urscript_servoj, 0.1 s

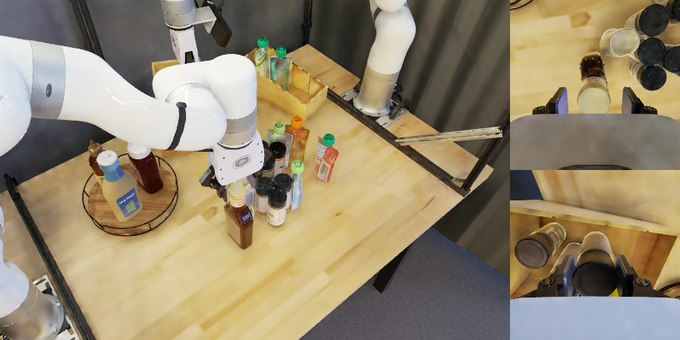R joints 140 -20 -172 81 -4 61 167, 307 -70 169, 0 1 -100, -95 30 0, 42. L joints -19 0 4 63 0 61 -94, -112 80 207, 1 0 -100, -17 -99 0, 60. Camera -526 371 890, 49 -40 -78, -63 -77 0
servoj([2.4351, -0.3563, -2.9936, 1.4129, -0.0624, 1.0577, 2.9193]) # right
rq_move(134) # right
servoj([-0.3250, 0.0069, 0.0721, 1.0927, -0.0033, 1.0650, -1.6330]) # left
rq_move(83) # left

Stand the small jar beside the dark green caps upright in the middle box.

servoj([2.4419, -0.3940, -3.0040, 1.3623, -0.0688, 0.9824, 2.9229]) # right
rq_move(174) # right
servoj([-0.3248, 0.0195, 0.0722, 1.0682, -0.0041, 1.0330, -1.6318]) # left
rq_move(82) # left
